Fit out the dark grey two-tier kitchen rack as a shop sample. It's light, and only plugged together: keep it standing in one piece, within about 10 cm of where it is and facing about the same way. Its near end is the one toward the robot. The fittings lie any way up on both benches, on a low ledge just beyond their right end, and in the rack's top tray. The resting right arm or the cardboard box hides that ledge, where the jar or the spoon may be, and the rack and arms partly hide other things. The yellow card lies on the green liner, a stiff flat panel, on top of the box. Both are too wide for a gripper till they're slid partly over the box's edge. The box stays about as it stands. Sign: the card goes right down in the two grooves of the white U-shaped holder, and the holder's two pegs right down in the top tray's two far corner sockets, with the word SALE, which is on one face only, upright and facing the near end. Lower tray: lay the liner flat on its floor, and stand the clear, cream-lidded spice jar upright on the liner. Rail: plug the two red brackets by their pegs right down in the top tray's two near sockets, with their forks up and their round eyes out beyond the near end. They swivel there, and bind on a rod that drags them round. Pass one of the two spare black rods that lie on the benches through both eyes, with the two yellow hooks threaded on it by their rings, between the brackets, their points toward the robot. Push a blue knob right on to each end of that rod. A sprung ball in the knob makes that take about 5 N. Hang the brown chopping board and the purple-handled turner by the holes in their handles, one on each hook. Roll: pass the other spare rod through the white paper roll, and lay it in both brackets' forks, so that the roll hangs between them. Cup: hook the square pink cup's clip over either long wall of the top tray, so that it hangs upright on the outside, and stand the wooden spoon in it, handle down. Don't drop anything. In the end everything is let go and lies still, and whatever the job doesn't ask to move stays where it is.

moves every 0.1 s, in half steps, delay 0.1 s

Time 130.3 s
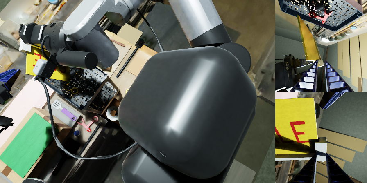C580 R414614316415548521450413498024e517585345 L408620292527562574404516521019e429609198

L476568498519536564500
L478568496519538564500
L478568496520538563500
L478568496520538563500
L479568498517538563500
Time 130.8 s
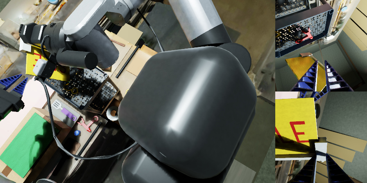C580 R414614316415548521450413498024e517585345 L401637292516560578427454551019e431620194

L477568499519538562500
L476568498519536562500
L476566495517532557500
L479560495518532555500
L483550496514526542500
